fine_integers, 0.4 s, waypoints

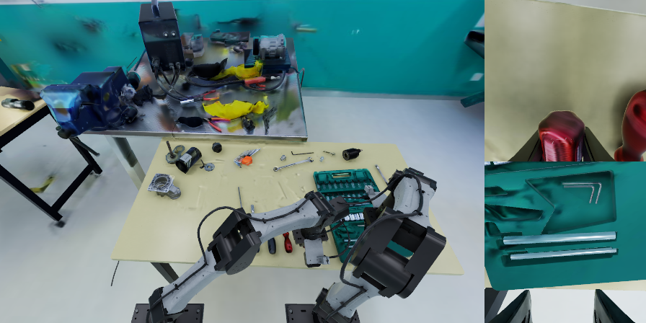R 223 -415 111, 0 0 -100, 1 -100 0, 43. L 221 -210 34, 7 -2 -100, -9 100 -3, 25. Camera -113 -15 809, 68 2 -74, 1 -100 -3
22279,-41535,11084,31411,84,-54,4349,22136,-21047,3371,-1423,30643,-390,2519

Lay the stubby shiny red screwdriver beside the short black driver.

22278,-41533,11098,31406,65,-30,4436,21160,-20898,1739,-763,30968,3,0
